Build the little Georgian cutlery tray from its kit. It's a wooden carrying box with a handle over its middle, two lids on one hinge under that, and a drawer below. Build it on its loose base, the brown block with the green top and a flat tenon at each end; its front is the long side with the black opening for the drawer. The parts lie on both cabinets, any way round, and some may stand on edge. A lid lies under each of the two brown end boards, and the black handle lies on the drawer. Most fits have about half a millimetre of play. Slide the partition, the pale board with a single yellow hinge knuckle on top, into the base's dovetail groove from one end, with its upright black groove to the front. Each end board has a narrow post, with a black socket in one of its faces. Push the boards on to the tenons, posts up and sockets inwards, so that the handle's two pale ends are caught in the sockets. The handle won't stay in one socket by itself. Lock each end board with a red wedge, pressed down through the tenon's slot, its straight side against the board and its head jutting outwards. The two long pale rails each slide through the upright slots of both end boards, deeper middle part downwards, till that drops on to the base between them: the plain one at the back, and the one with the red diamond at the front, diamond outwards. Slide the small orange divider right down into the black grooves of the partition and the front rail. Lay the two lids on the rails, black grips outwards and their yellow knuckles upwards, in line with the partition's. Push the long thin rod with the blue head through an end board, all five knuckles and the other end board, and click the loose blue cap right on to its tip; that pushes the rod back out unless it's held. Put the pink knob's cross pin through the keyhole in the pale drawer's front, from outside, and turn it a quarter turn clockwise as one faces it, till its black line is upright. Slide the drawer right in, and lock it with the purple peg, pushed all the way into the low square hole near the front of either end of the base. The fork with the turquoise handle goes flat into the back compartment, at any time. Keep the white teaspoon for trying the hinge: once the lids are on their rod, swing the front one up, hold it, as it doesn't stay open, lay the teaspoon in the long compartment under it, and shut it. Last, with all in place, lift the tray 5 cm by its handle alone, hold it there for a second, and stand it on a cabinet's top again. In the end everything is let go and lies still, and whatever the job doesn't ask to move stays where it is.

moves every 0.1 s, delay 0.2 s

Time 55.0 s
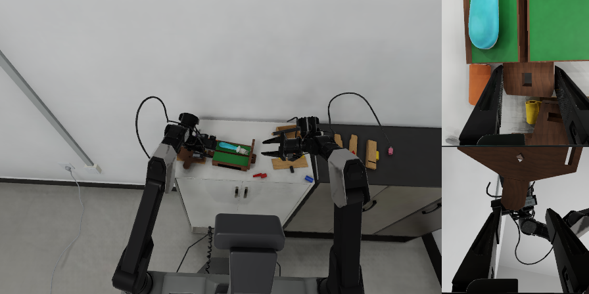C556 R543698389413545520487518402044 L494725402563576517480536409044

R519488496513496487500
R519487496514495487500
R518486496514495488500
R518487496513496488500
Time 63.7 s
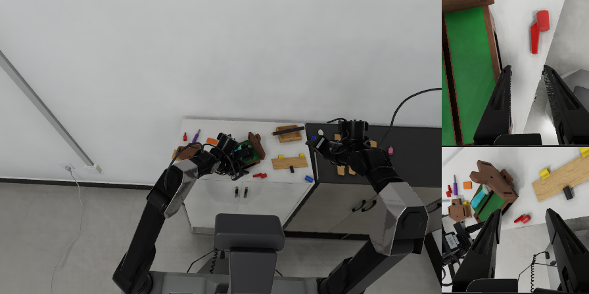C556 R580677376467570564576560473044 L530716375566571523528505404030

L506504504
L505503505500500499500
L505503504
L504503504500500499500
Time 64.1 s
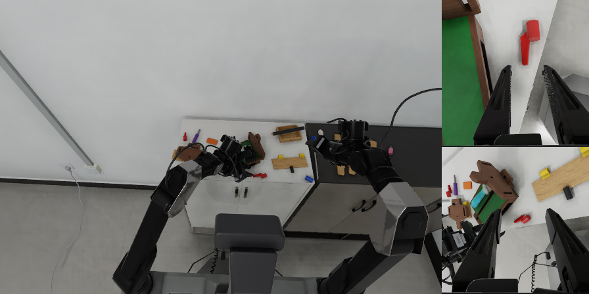C556 R580677376467570564576560473044 L534717373569569519526501403030

L505504503500500499500
L503503505
L500501506
L498499506
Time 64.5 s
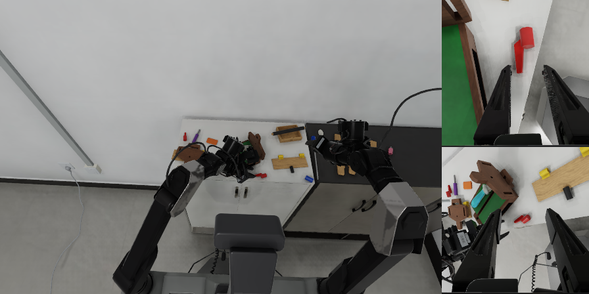C556 R580677376467570564576560473044 L536719373571569516524499403030

L498499506
L498499506
L498499505
L498500504
L498500502
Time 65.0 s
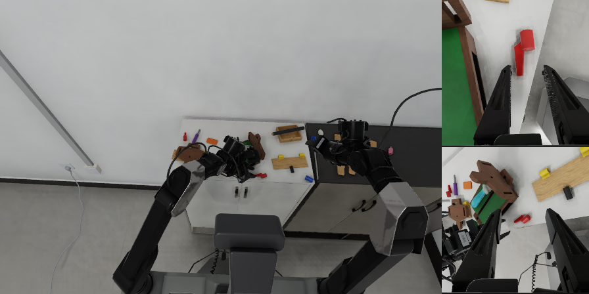C556 R580677376467570564576560473044 L537719373571568517524499403030

hold
hold
hold
hold
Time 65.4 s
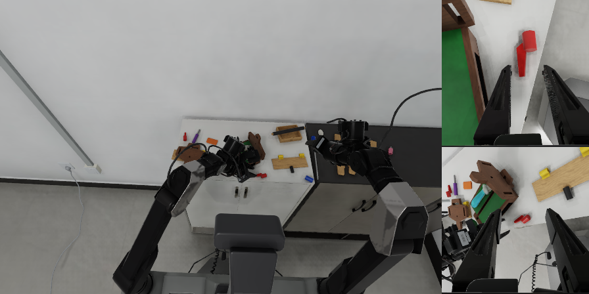C556 R580677376467570564576560473044 L537719373571568518524500403030

L503509502
L506515503
L507518502
L507515502
L506508501500499500500
L506505500
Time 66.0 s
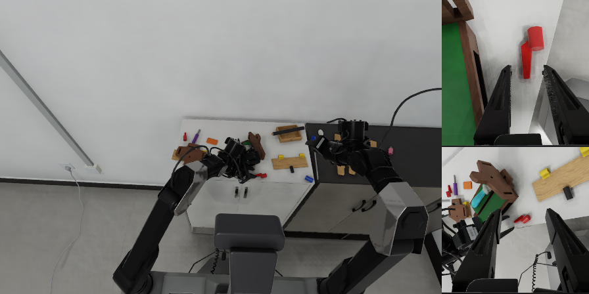C556 R580677376467570564576560473044 L538724375570569518525500403030

L506505499
L506506499
L506508499
L507507499
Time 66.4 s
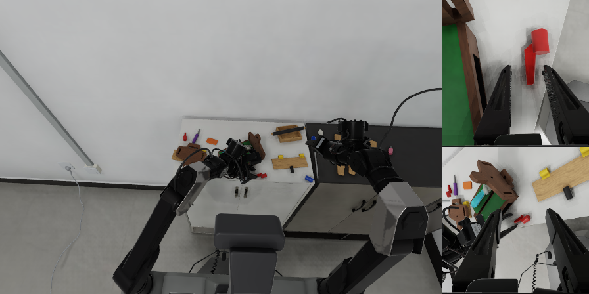C556 R580677376467570564576560473044 L539726376570568519526500404030

L506504499
L504502499500501500470
L503500499500501500470
L502500499500501500483
